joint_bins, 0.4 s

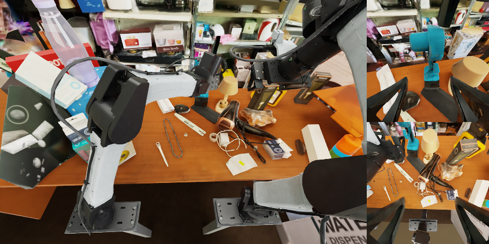R joints -12 77 98 -84 -7 -12, 273 -271 319, 46 2 -89, 3 -100 -1, 98. L joints -43 122 98 -5 -30 -15, 493 -118 207, 89 -15 -42, -17 -99 0, 84. Camera -79 0 573, 65 -5 -76, -4 -100 3

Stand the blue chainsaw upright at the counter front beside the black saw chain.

128 128 128 128 128 128 255 127 138 136 136 127 131 204
